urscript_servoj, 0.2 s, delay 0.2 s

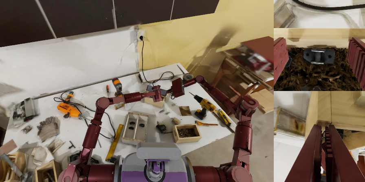R joints 6 62 -13 -53 146 65 107, 663 -174 104, 7 74 -67, -100 10 0, 2. L joints -23 102 23 -63 -92 56 -60, 666 -100 103, 55 -19 -81, -34 -94 0, 53. Camera -104 72 1037, 64 1 -77, 2 -100 0
servoj([0.0977, 1.0843, -0.2234, -0.9177, 2.5469, 1.1367, 1.8684]) # right
rq_move(248) # right
servoj([-0.3967, 1.7835, 0.3985, -1.0989, -1.6002, 0.9751, -1.0458]) # left
rq_move(107) # left

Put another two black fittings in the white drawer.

servoj([0.1033, 1.0860, -0.2300, -0.9220, 2.5370, 1.1363, 1.8669]) # right
servoj([-0.3908, 1.7828, 0.4013, -1.1032, -1.5876, 0.9715, -1.0521]) # left
rq_move(106) # left
